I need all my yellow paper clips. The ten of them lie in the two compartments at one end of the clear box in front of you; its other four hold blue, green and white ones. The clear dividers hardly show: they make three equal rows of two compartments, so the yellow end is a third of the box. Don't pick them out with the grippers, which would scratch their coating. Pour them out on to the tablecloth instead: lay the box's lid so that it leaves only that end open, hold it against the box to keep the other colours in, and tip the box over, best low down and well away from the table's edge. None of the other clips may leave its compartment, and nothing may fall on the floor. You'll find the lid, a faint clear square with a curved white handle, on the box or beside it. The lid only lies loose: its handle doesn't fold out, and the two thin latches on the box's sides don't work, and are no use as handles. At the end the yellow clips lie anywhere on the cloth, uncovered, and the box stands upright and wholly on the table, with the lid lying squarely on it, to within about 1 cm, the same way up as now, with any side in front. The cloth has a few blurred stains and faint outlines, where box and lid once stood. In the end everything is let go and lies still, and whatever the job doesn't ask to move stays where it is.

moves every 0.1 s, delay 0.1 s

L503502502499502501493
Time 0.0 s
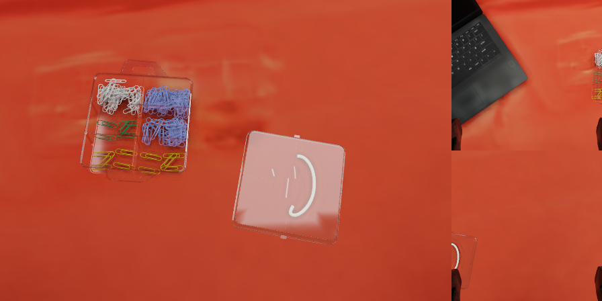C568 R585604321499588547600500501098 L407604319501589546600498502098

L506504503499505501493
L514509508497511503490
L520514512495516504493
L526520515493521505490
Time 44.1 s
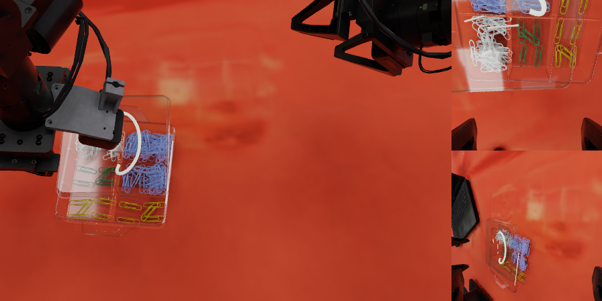C568 R530631341427564525567573510094 L449651314500600501498501400080

L473531522497502501500
L479538518498503500500
L489543511498503500500
L495544508
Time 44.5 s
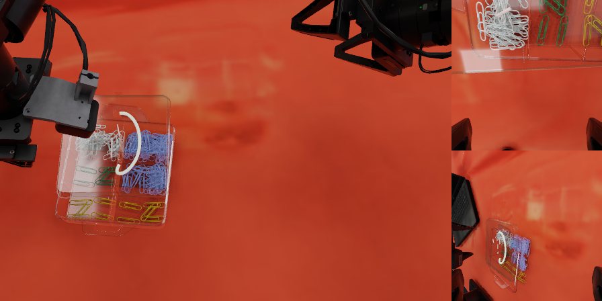C568 R530631341427564525567573510094 L441659320499600499497499400084

L502532508
L505521508
L510511507
L512508503
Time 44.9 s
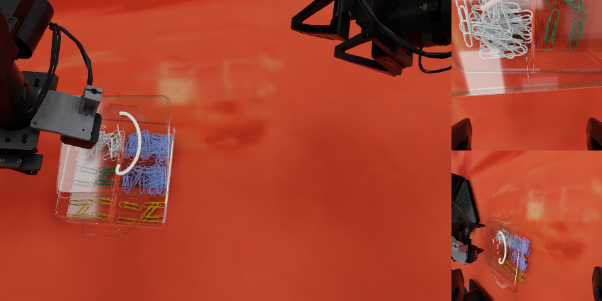C568 R530631341427564525567573510094 L441667321499600500495500400084

L514508500
L515507499497498500500
L512506501498497500500
L510505502498496500500
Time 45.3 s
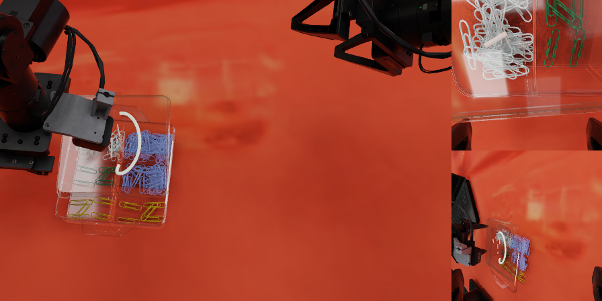C568 R530631341427564525567573510094 L445668321499600500493500400084

L506503504499496500500
L504503505499497500500
L503502505
L503501505
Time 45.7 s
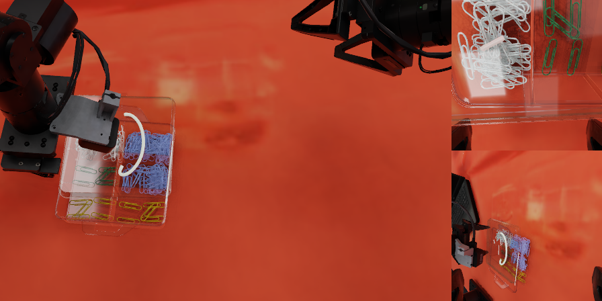C568 R530631341427564525567573510094 L446669320499600500494500400084

L499489505
L494477503
L498468495498498500485
L503463487498499500485
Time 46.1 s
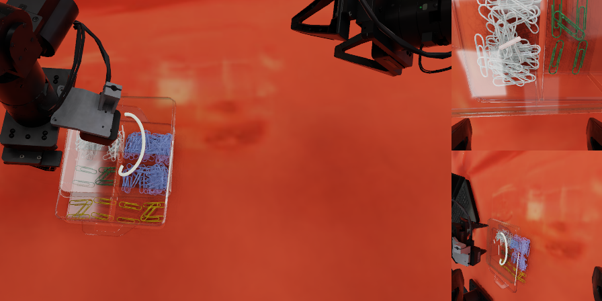C568 R530631341427564525567573510094 L447666322499600500495500400081

L512465477498499500477
L521468471498499500485
L525474470497498500492
L525476470497497500486
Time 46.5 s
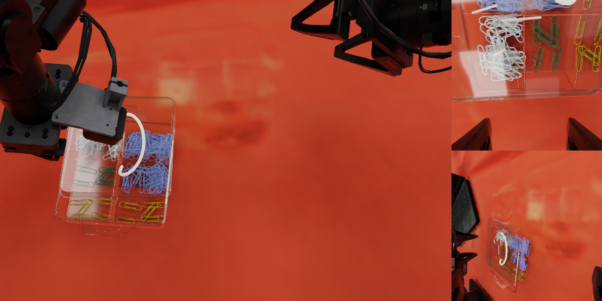C568 R530631341427564525567573510094 L452656317500600501493500400055

L524475472498495500486
L525474471499495500492
L516480480499495500500
L513482482499495500486
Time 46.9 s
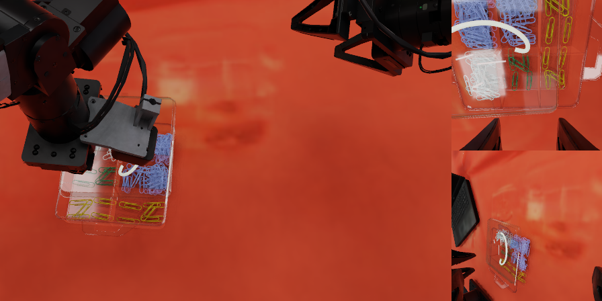C568 R530631341427564525567573510094 L461651309499600500491500400042

L510484484499495500486
L512483485499496500492
L513483485500497500500
L509485488500496500500
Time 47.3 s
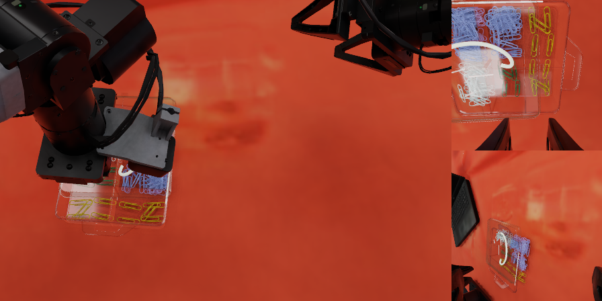C568 R530631341427564525567573510094 L466647305499600499493499400028

L506488490499496500500
L502490494500496500500
L502490495500497499500
L503491495
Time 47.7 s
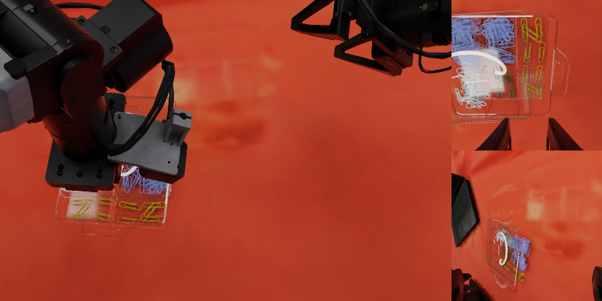C568 R530631341427564525567573510094 L468645302498600499495499400028

L505489494
L506488493
L505489494
L502492496
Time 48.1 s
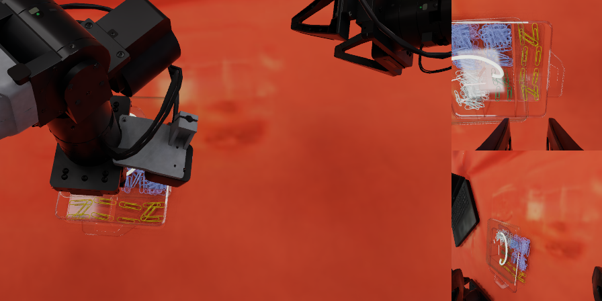C568 R530631341427564525567573510094 L470644301499600499495499400028

L500493497
L500493498
L500493499
L500493499
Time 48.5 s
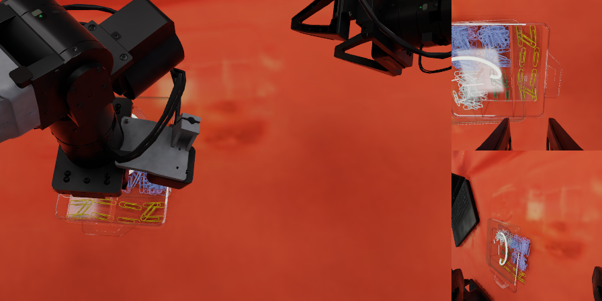C568 R530631341427564525567573510094 L470644300498600499495499400028

L500494499
L499497499
L499498499
hold
